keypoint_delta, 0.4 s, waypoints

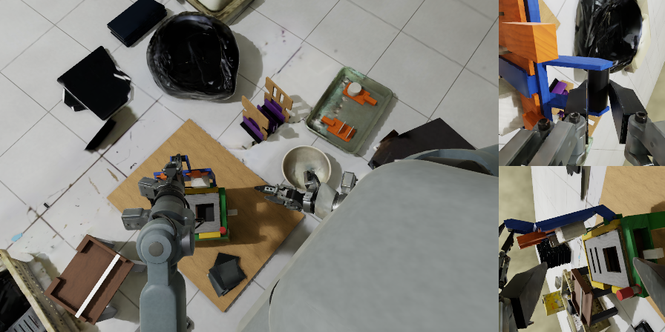R 35 897 219, -87 40 27, 39 91 -12, 78. L -186 834 295, -6 61 79, -5 -79 61, 17. Camera 1200, 0 95 31, 100 0 0

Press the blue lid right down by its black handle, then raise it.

R500500500499496501502504500 L497509533501516489500489510
